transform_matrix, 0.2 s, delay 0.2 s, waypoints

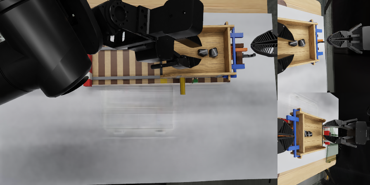R 429 -309 206, -1 86 -50, 100 1 0, 0. L 413 -167 202, -5 -79 -61, -100 7 -1, 27. Camera 295 -1 699, 7 -10 -99, -1 -100 9
right matrix: 0.000 1.000 -0.007 0.429 0.503 0.006 0.864 -0.309 0.864 -0.003 -0.503 0.206; gripper: 0.000
left matrix: -0.049 -0.997 -0.054 0.413 -0.603 0.072 -0.794 -0.167 0.796 -0.007 -0.605 0.202; gripper: 0.027

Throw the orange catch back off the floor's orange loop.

right matrix: -0.005 1.000 -0.005 0.430 0.502 0.007 0.865 -0.310 0.865 0.002 -0.502 0.206
left matrix: -0.271 -0.929 -0.251 0.388 -0.516 0.361 -0.777 -0.136 0.812 -0.081 -0.577 0.217; gripper: 0.028
